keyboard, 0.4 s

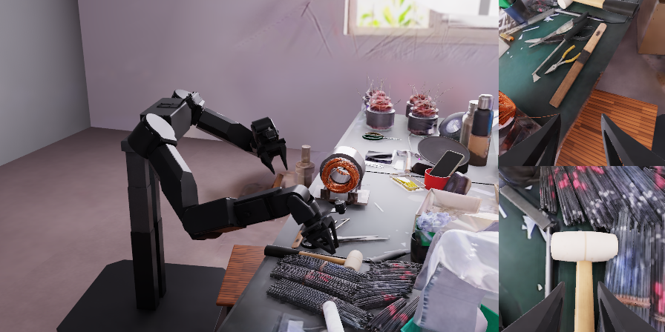R 232 725 1332, 59 77 -24, -38 0 -93, 34. L 102 637 1720, 34 68 -65, -94 26 -21, 43. Base. Camera 789, 0 34 94, 100 0 0

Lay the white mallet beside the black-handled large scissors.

R> a1 f24 w2 j1
